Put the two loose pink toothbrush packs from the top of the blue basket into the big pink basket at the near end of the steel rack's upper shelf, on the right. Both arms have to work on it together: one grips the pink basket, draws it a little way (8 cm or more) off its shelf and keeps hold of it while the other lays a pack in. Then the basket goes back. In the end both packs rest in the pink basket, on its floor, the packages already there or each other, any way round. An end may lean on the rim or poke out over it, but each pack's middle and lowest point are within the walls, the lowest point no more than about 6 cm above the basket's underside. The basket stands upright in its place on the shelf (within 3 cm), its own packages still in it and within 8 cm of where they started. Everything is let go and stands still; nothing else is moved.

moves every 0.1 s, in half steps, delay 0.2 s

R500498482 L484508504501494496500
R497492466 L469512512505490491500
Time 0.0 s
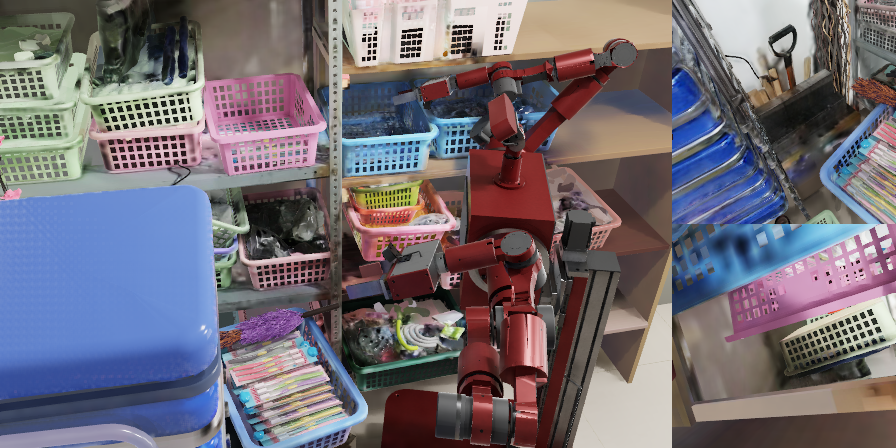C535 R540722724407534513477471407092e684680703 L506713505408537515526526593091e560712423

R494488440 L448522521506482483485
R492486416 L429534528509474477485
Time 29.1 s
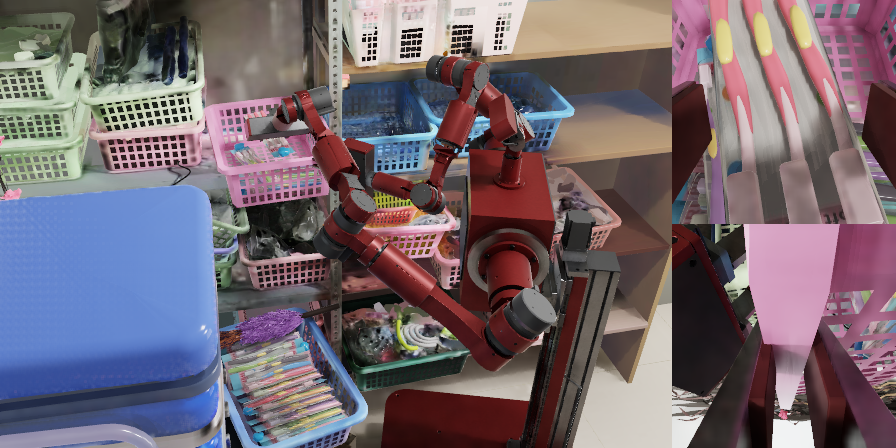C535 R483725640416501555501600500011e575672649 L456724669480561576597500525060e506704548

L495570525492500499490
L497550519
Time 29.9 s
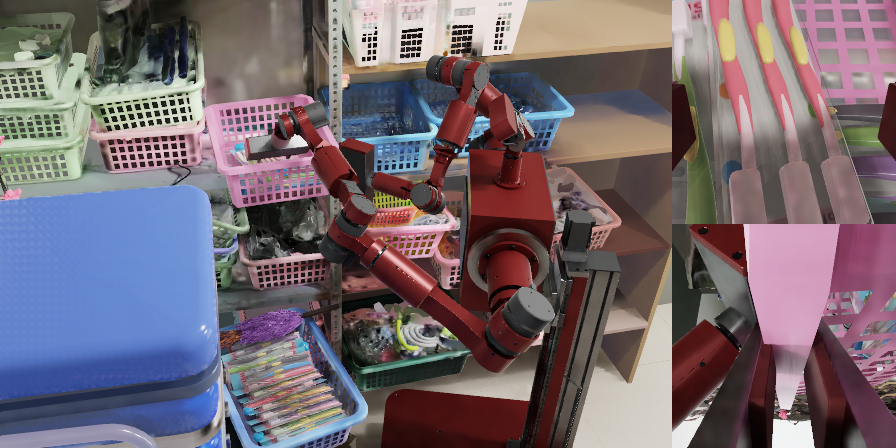C535 R483725640416501555501600500011e575672649 L455742676481567572597500525072e507713558

hold
hold
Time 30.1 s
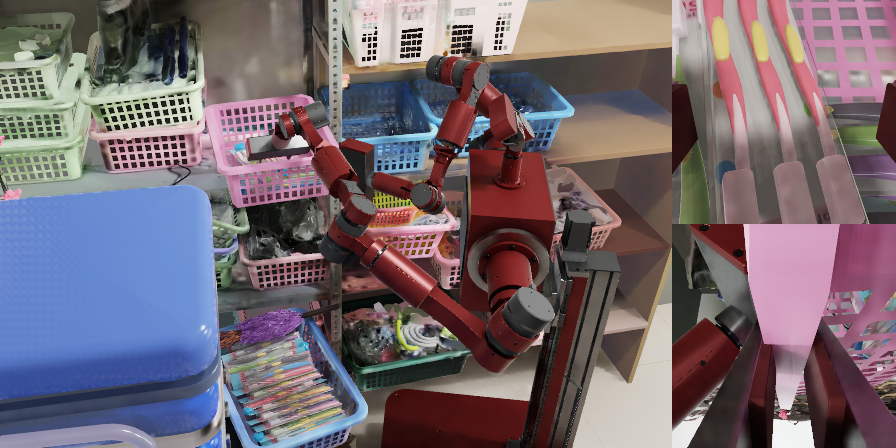C535 R483725640416501555501600500011e575672649 L455742676481567572597500525071e507713558

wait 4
L503488492
L505478481
L509458462
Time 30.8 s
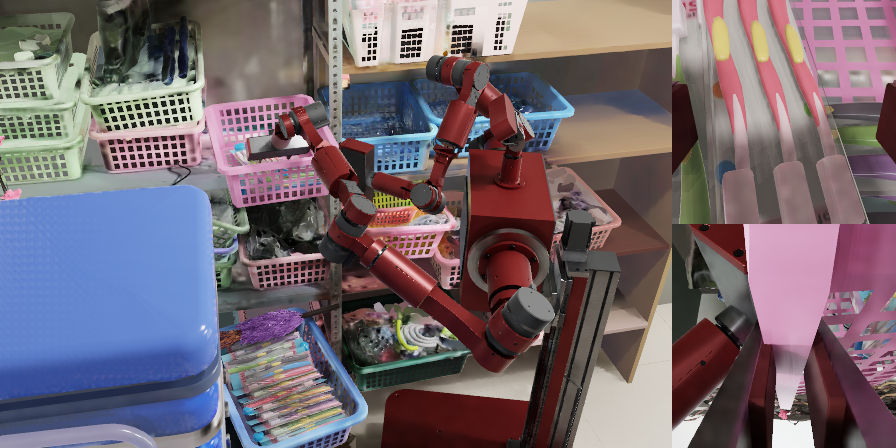C535 R483725640416501555501600500011e575672649 L455742675481567572597500525071e507712557

L511442450
L516426437
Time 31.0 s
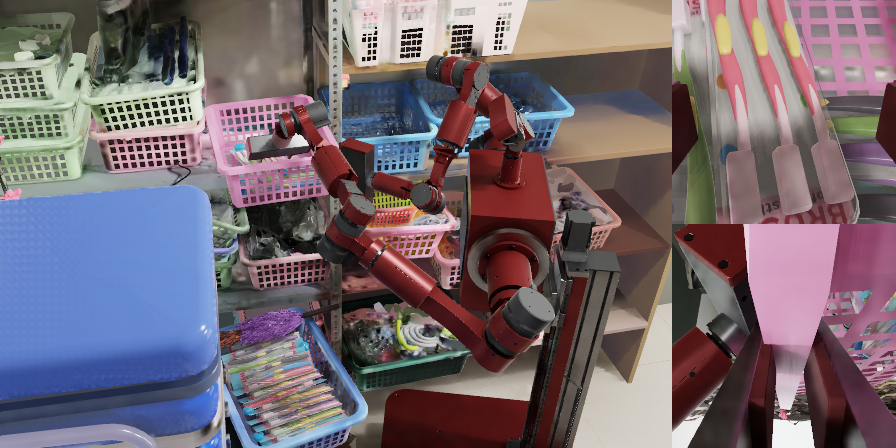C535 R483725640416501555501600500011e575672649 L456740673482567572597500525071e506710554

L516414427
R498500512 L512406424502500502500
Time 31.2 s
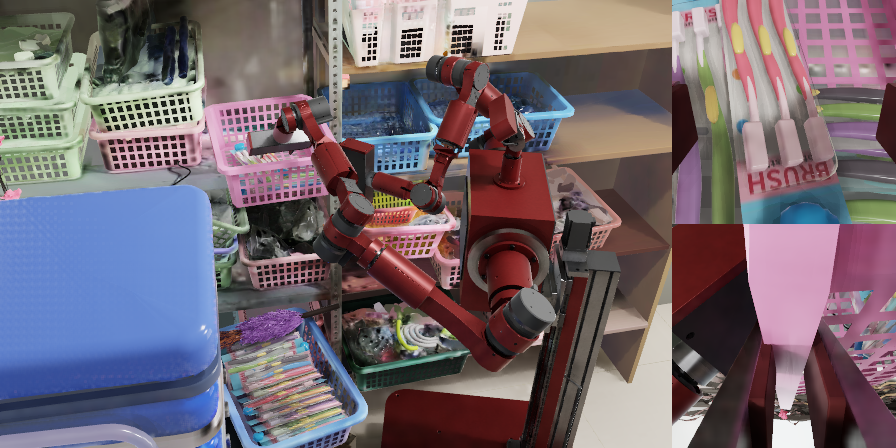C535 R483725640416501555501600500011e575672649 L458733667482567572597500525071e505705547

R493500523 L512406424504500501500
R489500538 L502404427510498503506
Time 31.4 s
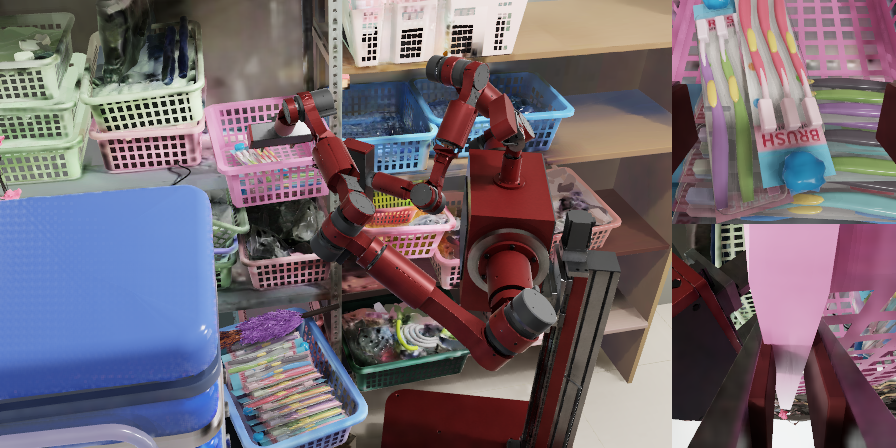C535 R483725640416501554501600500011e574672650 L459723659481567572597501525071e505700540

R489500548 L494402430515498504506
R486500557 L489402433519498505510
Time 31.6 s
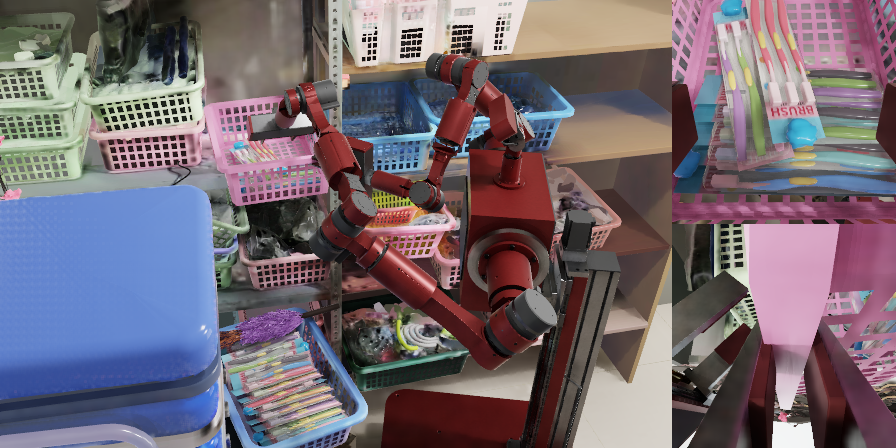C535 R482726643416501554501600500011e574671651 L460713651481565573597501525073e506695532

R484500561 L485404435521496505508
R484500561 L486418443519496505507
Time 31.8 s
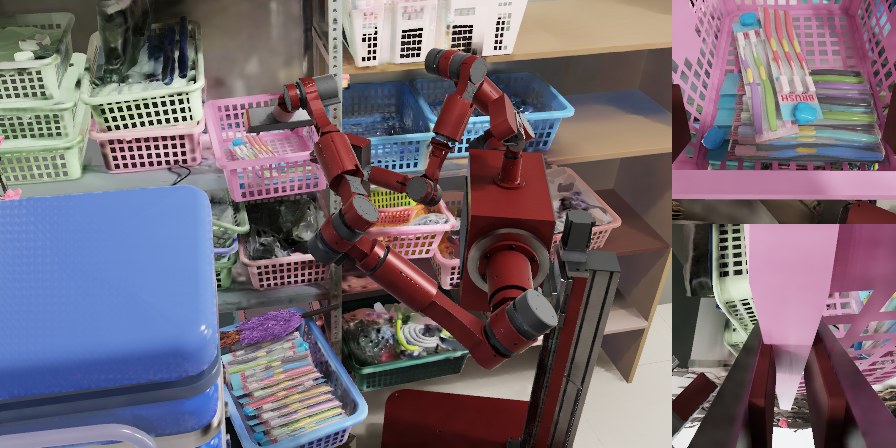C535 R481726649416501554501600500011e573669654 L459703643479560577597501526080e506692524

R486500560 L487432453517498504505
R486498560 L489454467510500503500
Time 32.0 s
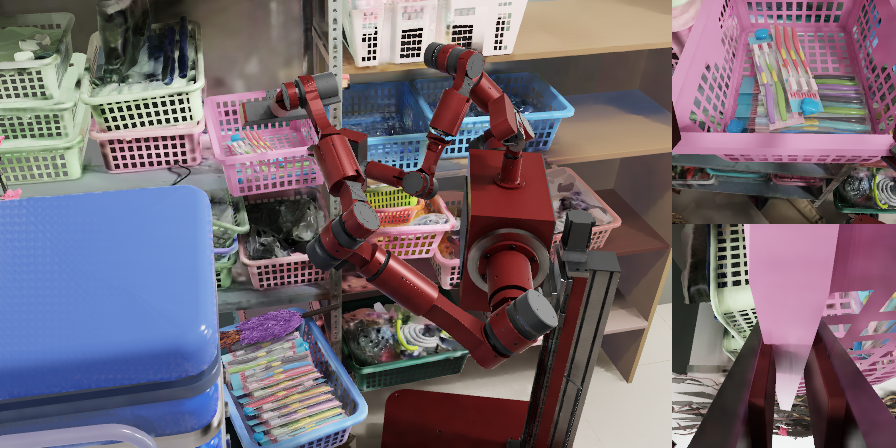C535 R479726655416501554501600500011e572668658 L458693637477554581596500527087e506691516

R484498561 L495472480506500501500
R484500561 L499486490
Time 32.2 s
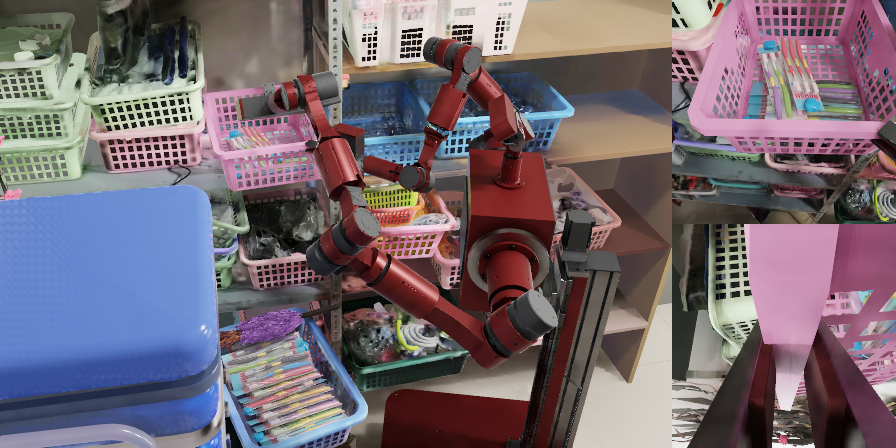C535 R478726662416501554501600500011e571666662 L456687632476549584596500528090e506690511

R484500561 L500496498
R485500555
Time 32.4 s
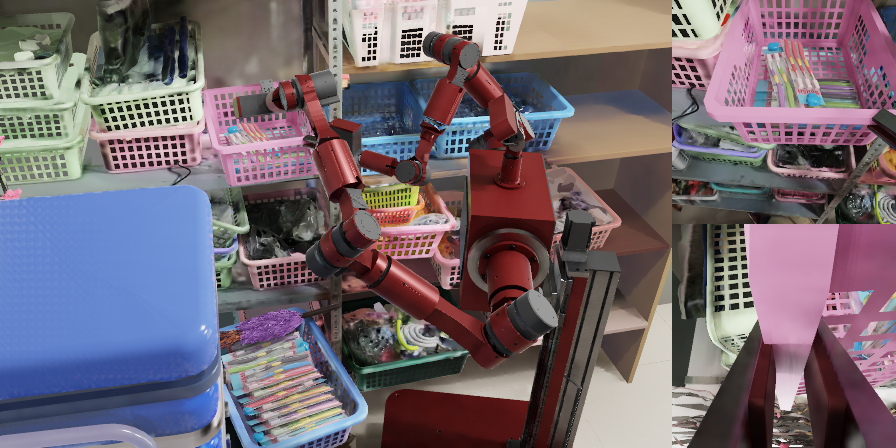C535 R476726668416501554501600500011e570665666 L456684630476548584596500528090e506690510

R489500550
R493500535
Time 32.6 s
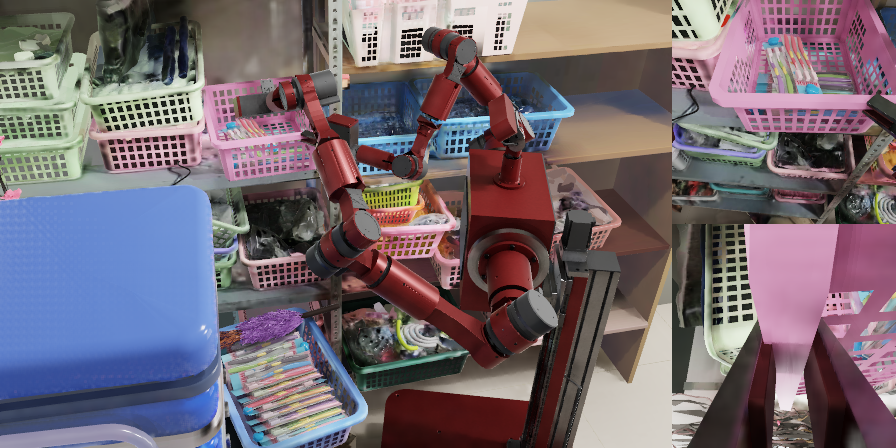C535 R474726675416501554501600500011e569663670 L456684630476548585596500528090e506690510

R495500523
R495500511
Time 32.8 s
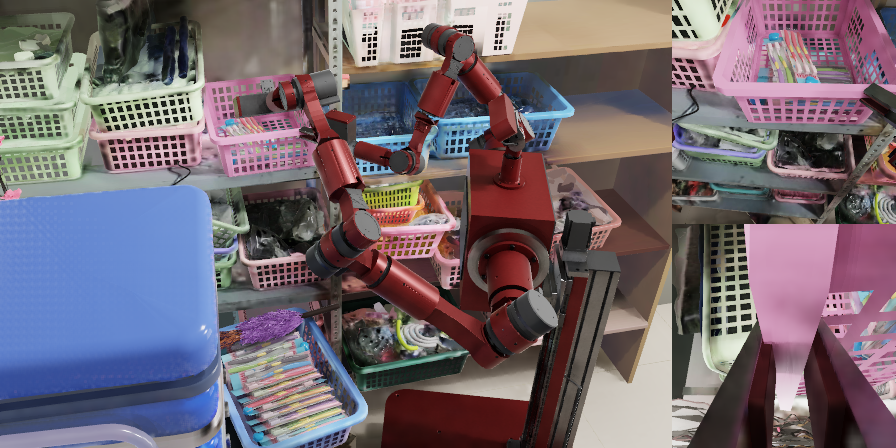C535 R473726679416501554501600500011e569663673 L456684630476548585596500528090e506690510

R499500504
hold
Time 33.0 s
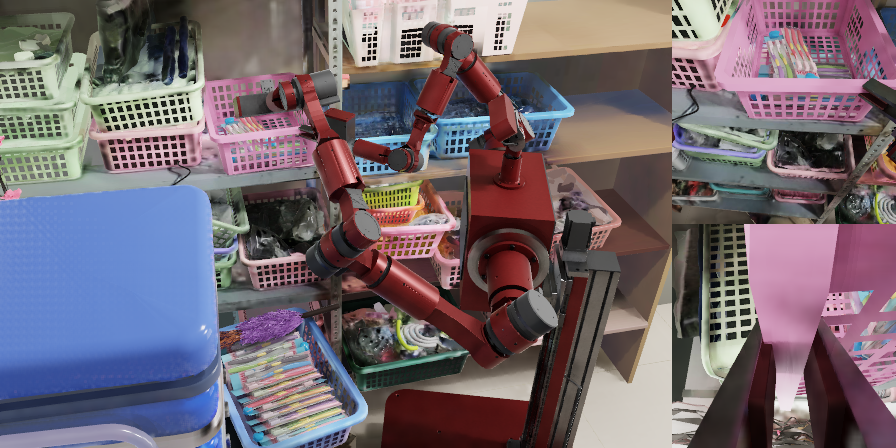C535 R473725681416501554501600500011e568662674 L456684630476548585596500528090e506690510

hold
R500500500500498500532
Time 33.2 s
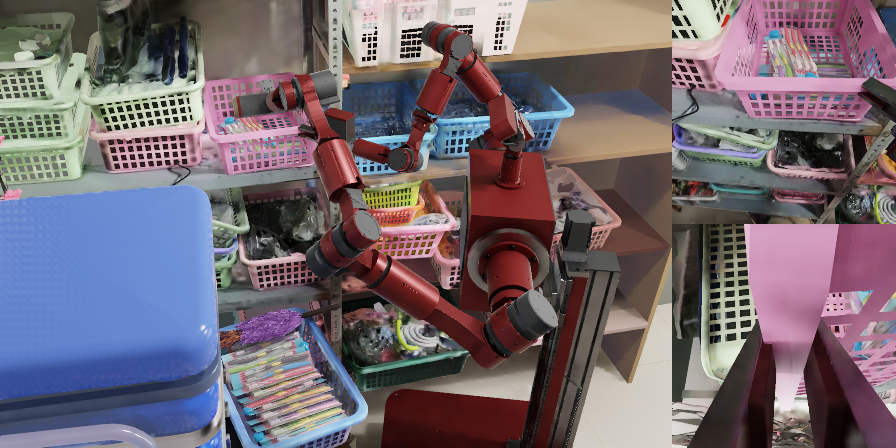C535 R473725682416501554501600500011e568662675 L456684630476548585596500528090e506690510

R502500500500498500532
R502500500500500500515
hold
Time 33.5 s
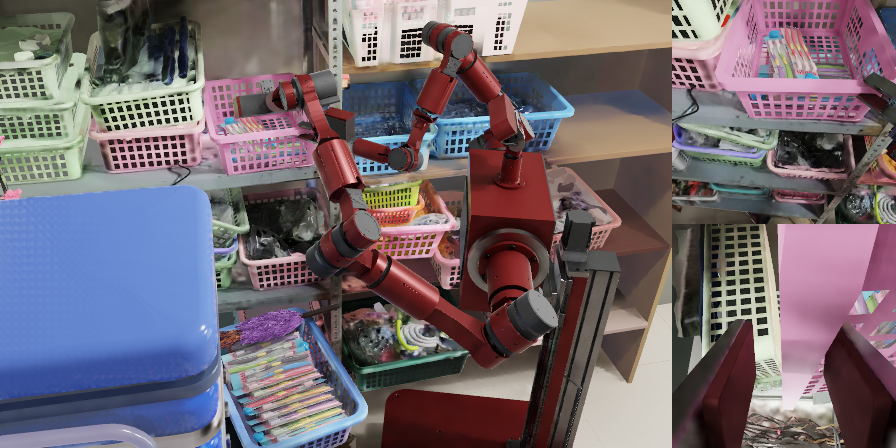C535 R473725682416500554501600501035e568662675 L456684630476548585596500528090e506690510

R510502486
R520502473
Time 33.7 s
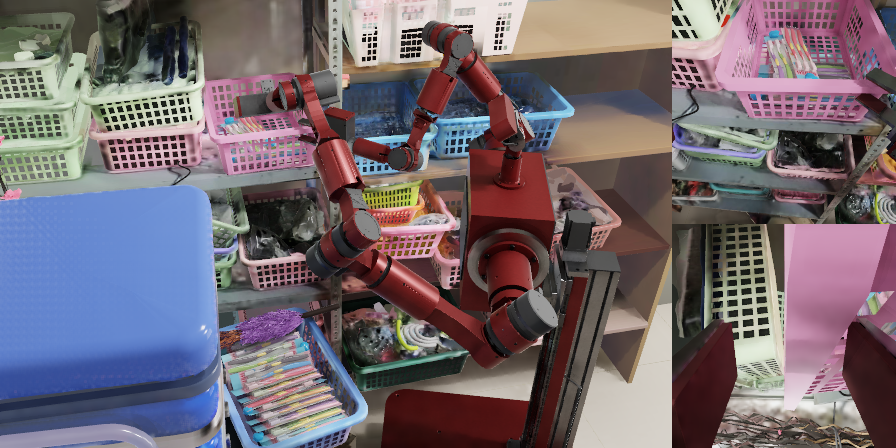C535 R473725682416500554500600501042e568662675 L456684630476548585596500528090e506690510

R534500457
R545498445
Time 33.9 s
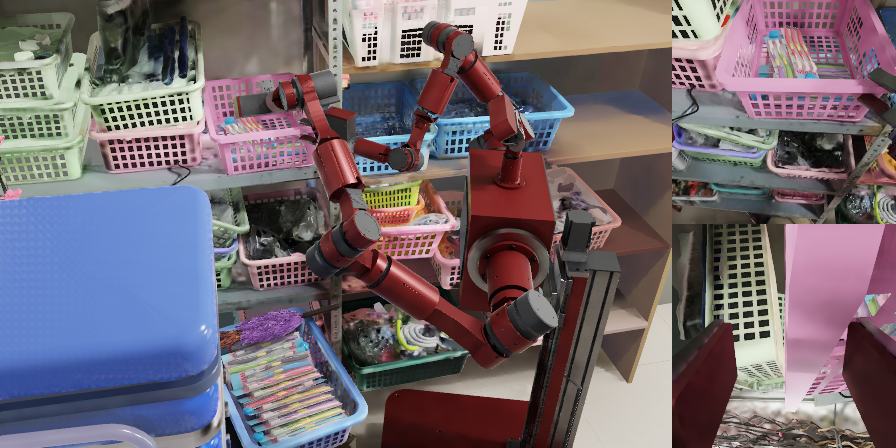C535 R474725681416500555500600500042e569662674 L456684630476548585596500528090e506690510

R534498455
R522500471
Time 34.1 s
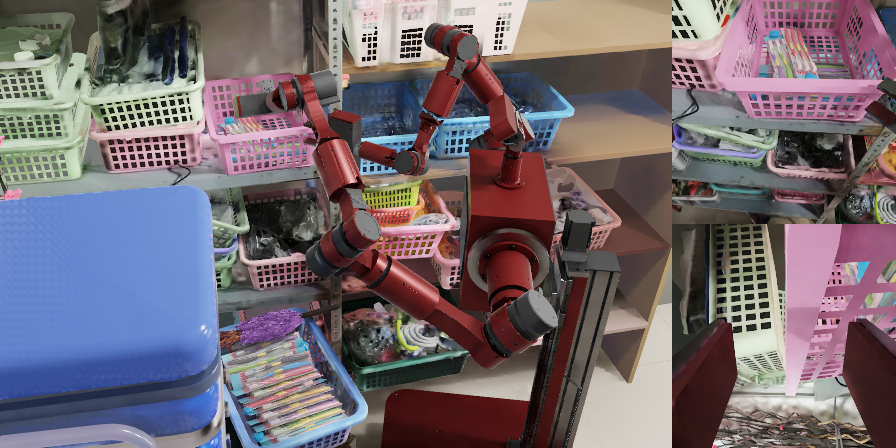C535 R478725676416500555500600500042e571662671 L456684630476548585596500528090e506690510

R512502486
R504500497
